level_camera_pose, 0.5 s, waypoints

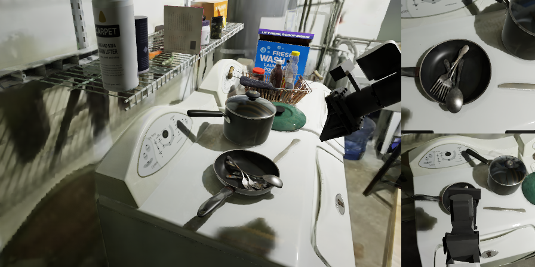R 333 330 577, -58 70 42, 60 1 80, 17. Camera 537, 3 51 86, 100 -6 0
R583583394442570542560501580017

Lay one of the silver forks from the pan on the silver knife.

R552605396469575559588499548022
